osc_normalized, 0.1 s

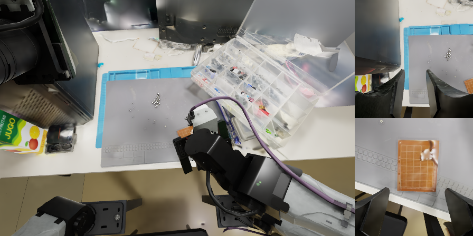R 171 -84 44, 63 23 -74, 36 -93 2, 87. L 278 181 302, 83 4 -56, 2 -100 -3, 33. Camera 56 -5 543, 39 -4 -92, -5 -100 3

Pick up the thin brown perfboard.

[-0.001, -0.001, -0.002, 0.000, 0.000, 0.000, -1.00, 0.000, 0.000, 0.000, 0.000, 0.000, 0.000, 0.27]
